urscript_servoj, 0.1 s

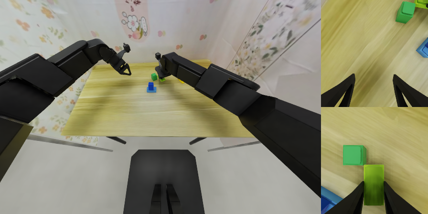R joints -58 6 66 -61 -54 -18 66, 700 18 45, 34 21 -92, 50 -87 -2, 30. L joints 61 -38 -60 65 65 -28 -65, 690 233 100, 28 -32 -90, -76 -65 -1, 61. Torso joints 100. Base. Camera 220 24 466, 50 0 -86, 0 -100 0
servoj([-1.0148, 0.1118, 1.1531, -1.0680, -0.9442, -0.3143, 1.1529]) # right
rq_move(179) # right
servoj([1.0693, -0.6676, -1.0524, 1.1379, 1.1360, -0.4947, -1.1285]) # left
rq_move(99) # left
set_torso([0.100])
set_base([0.000, 0.000, 0.0000])

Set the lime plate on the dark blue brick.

servoj([-1.0564, 0.1605, 1.1495, -1.1313, -0.9789, -0.2055, 1.1877]) # right
rq_move(195) # right
rq_move(97) # left
set_base([0.000, 0.000, 0.0002])
